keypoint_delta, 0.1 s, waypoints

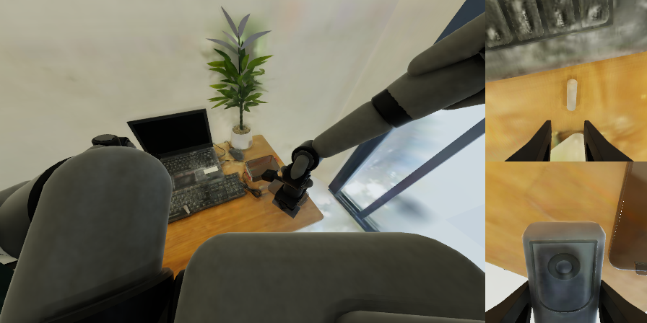R 157 480 252, 0 100 0, 67 0 74, 45. L -480 514 426, -17 98 -3, 18 0 -98, 23. Base. Camera 569, 0 72 70, 100 0 0

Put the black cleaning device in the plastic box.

R488487540534501535468500473 L499508496500500499501501499 B500500500
